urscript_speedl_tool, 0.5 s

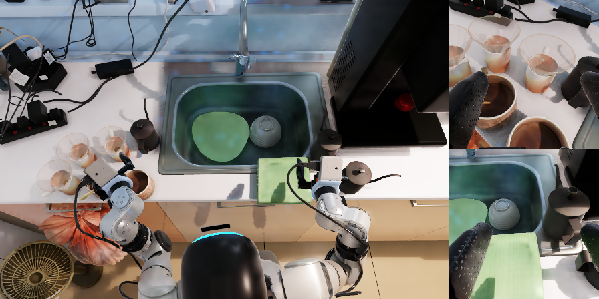R 223 694 296, 4 43 90, 100 1 -5, 78. L -331 692 293, -56 38 74, 76 -12 64, 78. Camera 862, -3 90 44, 100 3 0

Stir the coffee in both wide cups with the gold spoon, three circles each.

speedl(in_tool([0.000, 0.000, 0.000, 0.00, 0.00, 0.00]), a=5) # right
rq_move(0) # right
speedl(in_tool([-0.049, -0.110, -0.031, -0.03, -0.13, -0.63]), a=5) # left
rq_move(112) # left
